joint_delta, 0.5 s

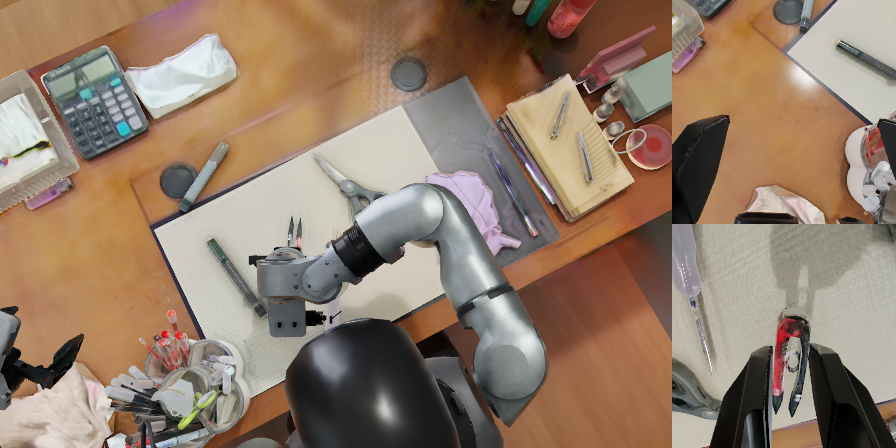R joints -98 -17 90 -7 -14 35 80, 236 26 53, 17 -9 -98, 43 90 -1, 17. L joints -124 110 -99 17 -50 30 -80, 264 315 231, 45 -48 -75, -73 -68 0, 81. Camera 107 15 944, 18 -8 -98, -42 -91 0

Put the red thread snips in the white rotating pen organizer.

R493498502501507502496483 L500500500500500500500501
